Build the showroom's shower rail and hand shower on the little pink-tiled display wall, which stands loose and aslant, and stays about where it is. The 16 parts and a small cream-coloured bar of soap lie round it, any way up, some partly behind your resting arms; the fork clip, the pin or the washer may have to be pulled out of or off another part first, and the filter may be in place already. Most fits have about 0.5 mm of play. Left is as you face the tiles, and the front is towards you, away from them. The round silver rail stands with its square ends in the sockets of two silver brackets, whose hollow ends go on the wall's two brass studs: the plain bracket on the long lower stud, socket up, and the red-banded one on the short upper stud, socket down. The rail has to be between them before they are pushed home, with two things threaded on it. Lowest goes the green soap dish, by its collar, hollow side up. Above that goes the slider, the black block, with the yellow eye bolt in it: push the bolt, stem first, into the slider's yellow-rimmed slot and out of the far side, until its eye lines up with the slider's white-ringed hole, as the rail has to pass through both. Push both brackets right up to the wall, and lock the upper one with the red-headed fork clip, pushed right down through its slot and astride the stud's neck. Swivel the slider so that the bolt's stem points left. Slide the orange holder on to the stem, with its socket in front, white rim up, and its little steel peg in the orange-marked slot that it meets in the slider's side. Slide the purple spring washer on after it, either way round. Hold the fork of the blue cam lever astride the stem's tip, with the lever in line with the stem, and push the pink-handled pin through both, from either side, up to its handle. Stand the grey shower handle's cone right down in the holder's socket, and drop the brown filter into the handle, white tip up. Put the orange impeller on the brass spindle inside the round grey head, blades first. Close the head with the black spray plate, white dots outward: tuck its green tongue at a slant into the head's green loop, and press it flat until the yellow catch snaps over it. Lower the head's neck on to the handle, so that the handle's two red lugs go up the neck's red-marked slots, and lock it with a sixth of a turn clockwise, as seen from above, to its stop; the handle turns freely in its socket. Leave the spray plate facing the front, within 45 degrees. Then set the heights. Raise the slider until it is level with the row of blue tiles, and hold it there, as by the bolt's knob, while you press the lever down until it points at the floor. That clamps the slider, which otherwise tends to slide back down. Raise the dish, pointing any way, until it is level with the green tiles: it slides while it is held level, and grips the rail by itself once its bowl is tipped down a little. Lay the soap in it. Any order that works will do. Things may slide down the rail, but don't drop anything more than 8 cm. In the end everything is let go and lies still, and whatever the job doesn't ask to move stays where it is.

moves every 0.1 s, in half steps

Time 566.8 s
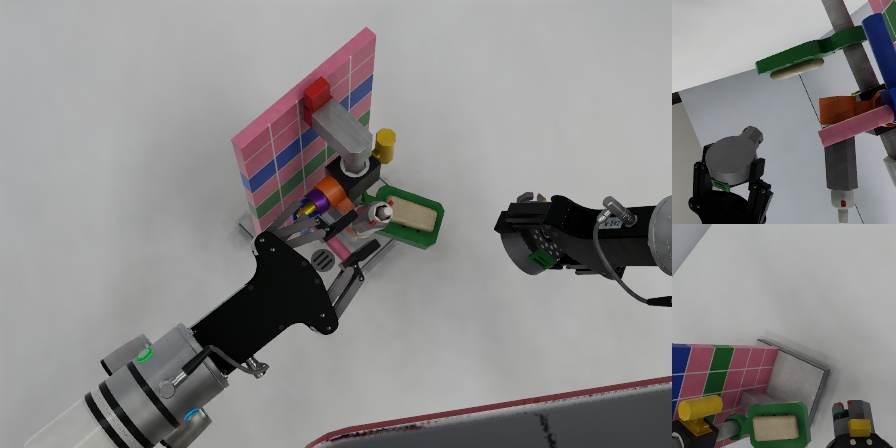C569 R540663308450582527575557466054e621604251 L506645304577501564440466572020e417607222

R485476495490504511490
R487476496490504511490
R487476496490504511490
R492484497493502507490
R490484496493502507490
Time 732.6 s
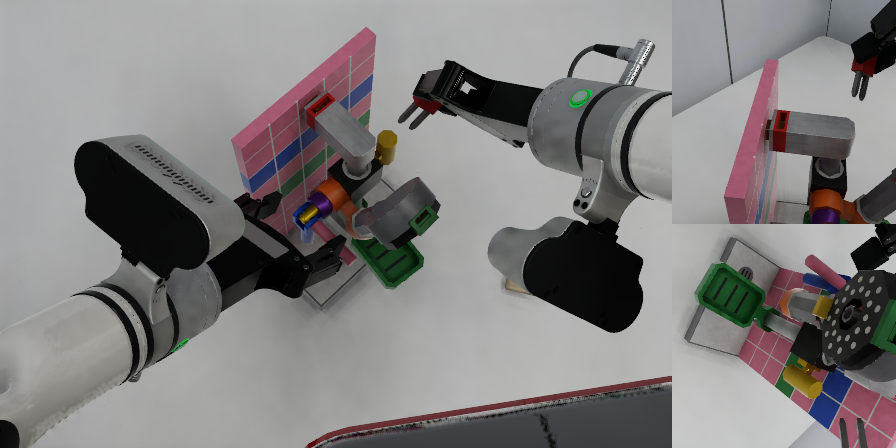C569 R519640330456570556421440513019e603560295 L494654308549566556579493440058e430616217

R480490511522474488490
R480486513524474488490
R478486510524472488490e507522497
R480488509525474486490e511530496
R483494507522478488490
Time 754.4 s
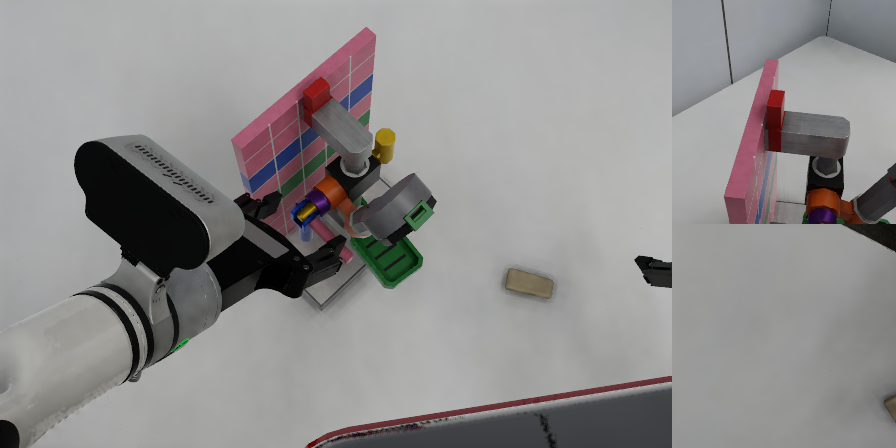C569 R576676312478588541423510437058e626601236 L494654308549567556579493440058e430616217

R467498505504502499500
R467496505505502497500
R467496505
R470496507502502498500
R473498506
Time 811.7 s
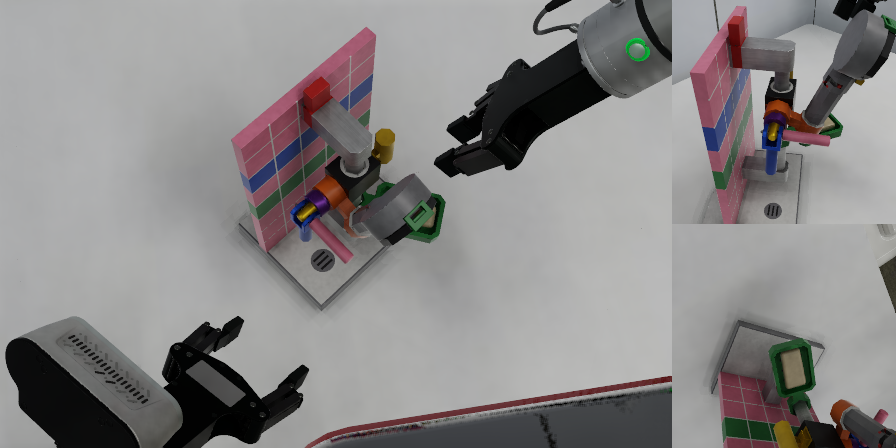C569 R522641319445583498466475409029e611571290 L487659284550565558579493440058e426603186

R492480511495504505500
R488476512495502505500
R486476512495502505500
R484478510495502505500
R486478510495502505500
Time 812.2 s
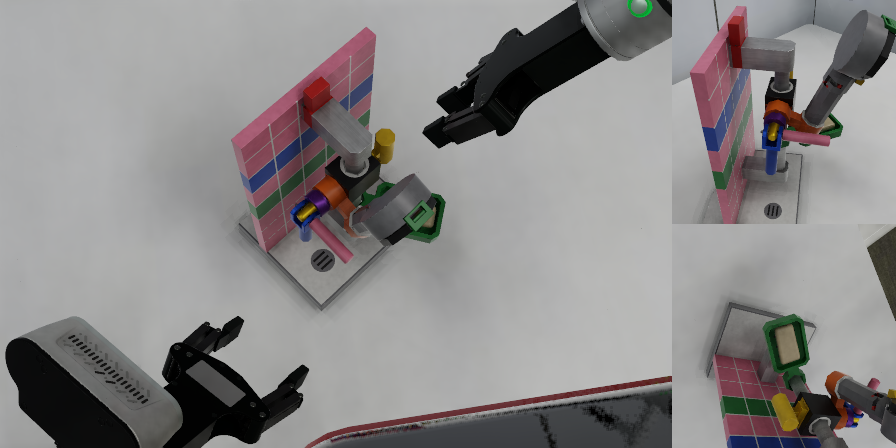C569 R519635322441580496465470412029e609570291 L487659284550565558579493440058e426603186

R486478510495502505500
R488482508495502505500
R489486506
R489486504497500504500
R487484506497500504500
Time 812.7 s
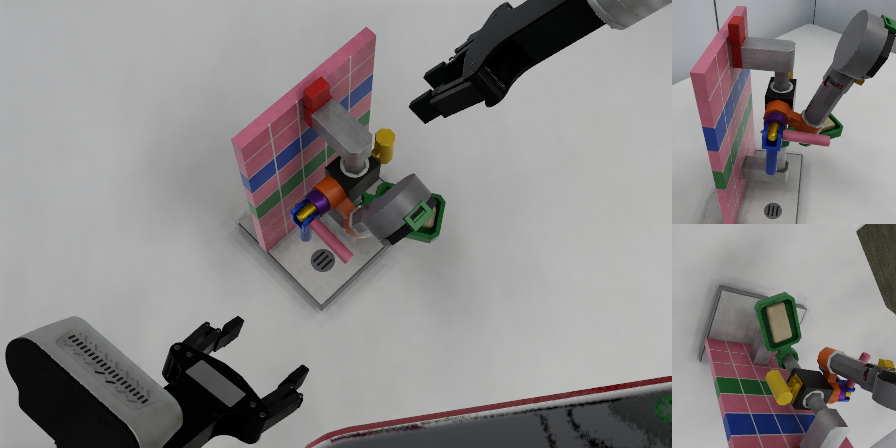C569 R517631325437578495464466413029e607570293 L487659284550565558579493440058e426603186

R491488507496502501500
R491488505498502502500
R491490503497500504500
R493490503
R493492503
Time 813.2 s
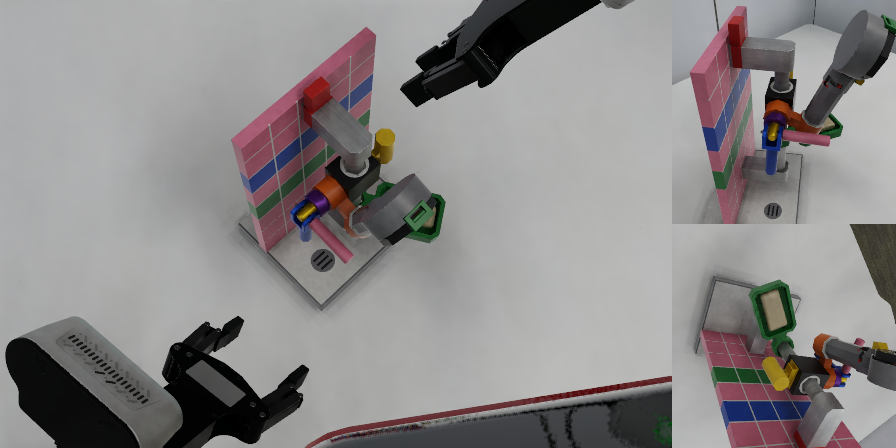C569 R515628326436576494464463414029e605569294 L487659284550565558579493440058e426603186

R493492503498500502500
R493494503
R494494501
R494494499
R496494501498500502500
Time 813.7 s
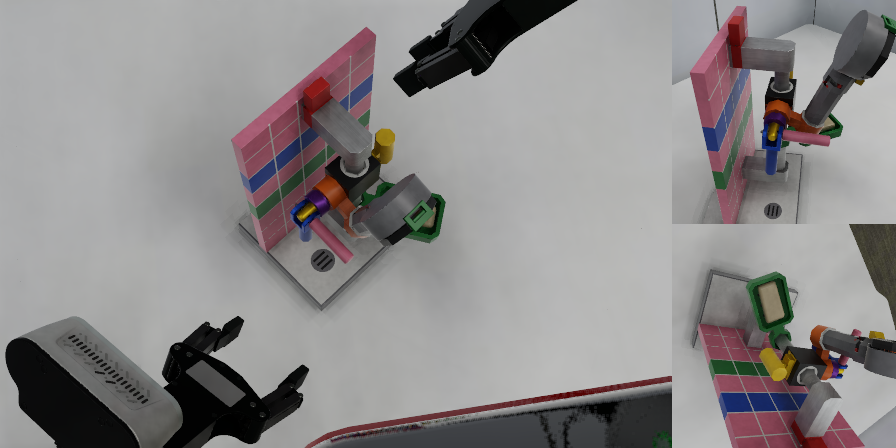C569 R514626327435576493464462415029e603569294 L487659284550565558579493440058e426603186

R496496501
R496496499
R496496499
R496496501
R496496499500500502500
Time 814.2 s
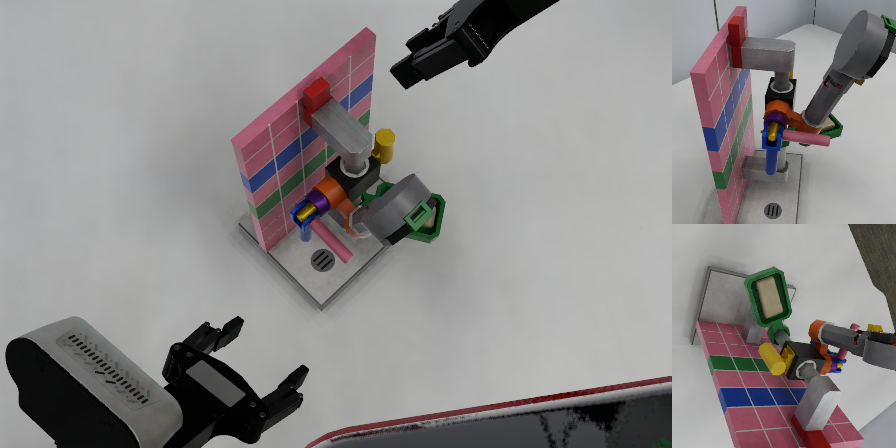C569 R513625328434575493464461415029e603568295 L487659284550565558579493440058e426603186

R496496499
R498498500
R498496502
R496496499498500502500
R496496499
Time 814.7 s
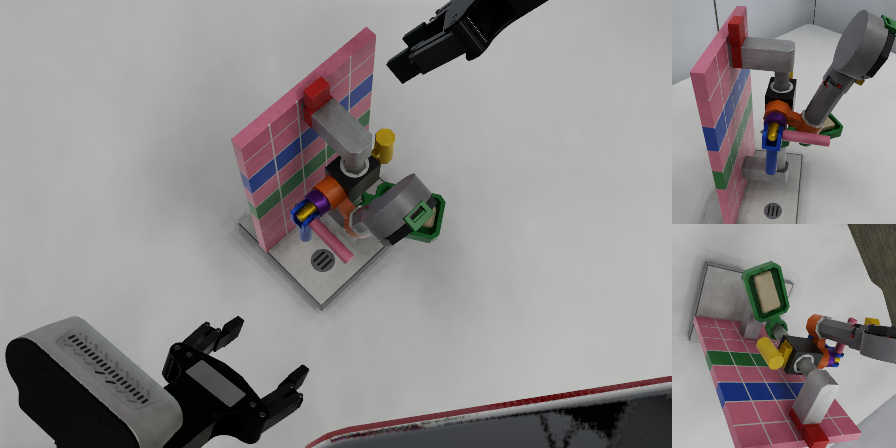C569 R512625328434574493464460416029e602568295 L487659284550565558579493440058e426603186

R496498499
R496498499
hold
hold
hold
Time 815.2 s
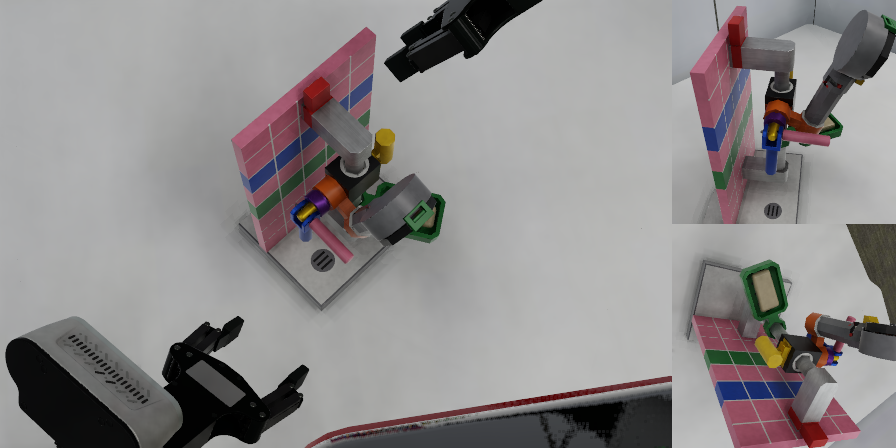C569 R512624329433574493464460416029e602568295 L487659284550565558579493440058e426603186

hold
hold
hold
hold
hold
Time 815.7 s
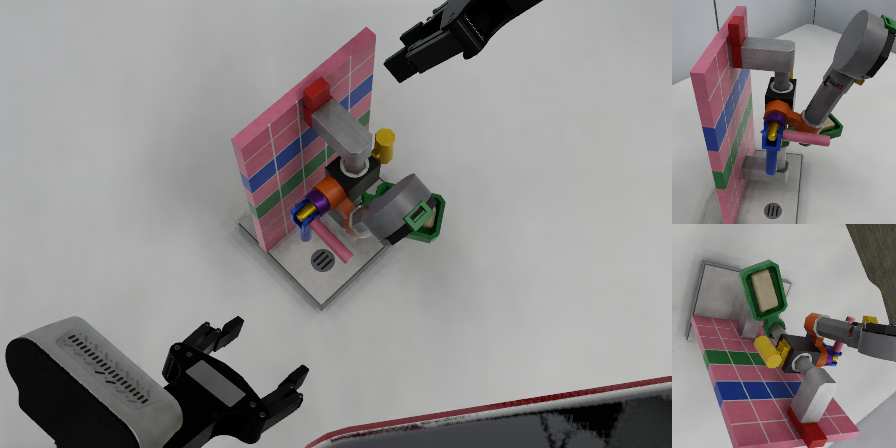C569 R512624328433574493464460416029e602568295 L487659284550565558579493440058e426603186

hold
hold
hold
hold
hold
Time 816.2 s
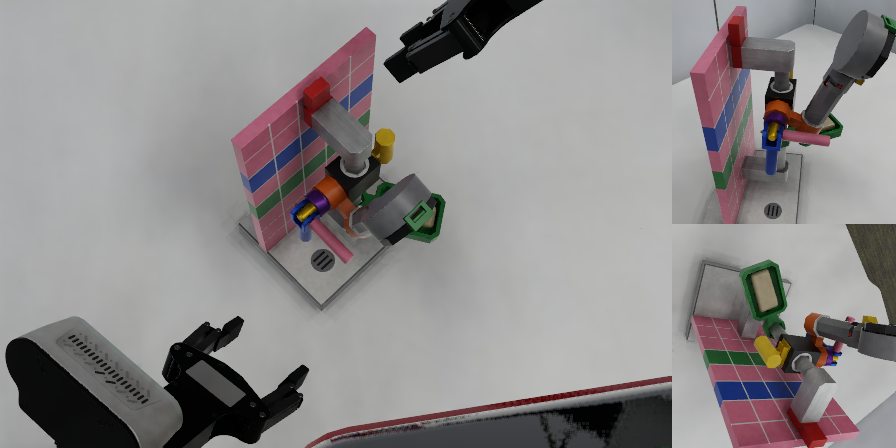C569 R512624328433574493464460416029e602568295 L487659284550565558579493440058e426603186

done
